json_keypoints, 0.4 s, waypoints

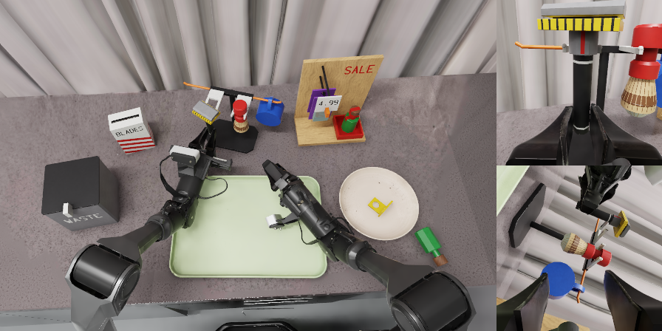R 388 -62 113, 83 56 -1, -24 37 90, 51. L 498 90 100, 95 -30 3, -30 -95 1, 15. Camera 17 -8 848, 46 0 -89, -3 -100 -2
{"right": {"points": [289.0, -130.0, 113.8, 396.7, -75.3, 80.9, 379.4, -49.1, 144.5]}, "left": {"points": [383.9, 126.2, 95.8, 493.0, 73.2, 100.0, 503.6, 107.1, 99.7]}}

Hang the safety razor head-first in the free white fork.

{"right": {"points": [289.3, -129.9, 113.8, 397.1, -75.5, 80.5, 379.6, -48.8, 145.1]}, "left": {"points": [394.4, 122.7, 95.7, 505.7, 76.8, 97.6, 511.8, 96.0, 97.5]}}
